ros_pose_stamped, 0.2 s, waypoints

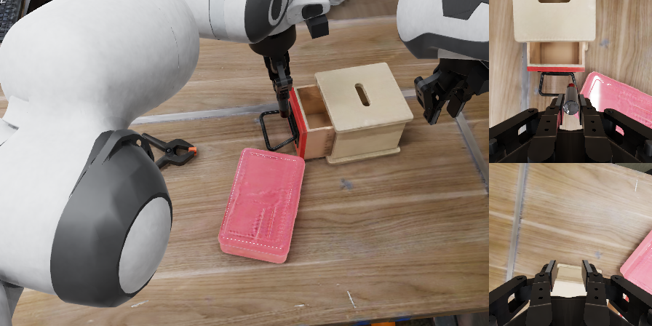R 518 -364 250, 0 -1 -100, -24 97 -1, 32. L 640 -133 201, 0 -17 -99, -100 -8 1, 17. Camera 12 3 883, 57 -7 -82, -12 -99 0
right_pose: {position: {x: 0.5181, y: -0.3640, z: 0.2503}, orientation: {x: -0.121, y: 0.993, z: -0.006, w: 0.001}}
right_gripper: {position: 0.0321}
left_pose: {position: {x: 0.6401, y: -0.1335, z: 0.2012}, orientation: {x: 0.732, y: -0.676, z: 0.057, w: 0.063}}
left_gripper: {position: 0.0170}

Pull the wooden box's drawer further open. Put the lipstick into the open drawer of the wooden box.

right_pose: {position: {x: 0.5161, y: -0.3637, z: 0.2543}, orientation: {x: -0.128, y: 0.992, z: 0.001, w: -0.001}}
right_gripper: {position: 0.0319}
left_pose: {position: {x: 0.6614, y: -0.1663, z: 0.2012}, orientation: {x: 0.734, y: -0.673, z: 0.062, w: 0.061}}
left_gripper: {position: 0.0000}
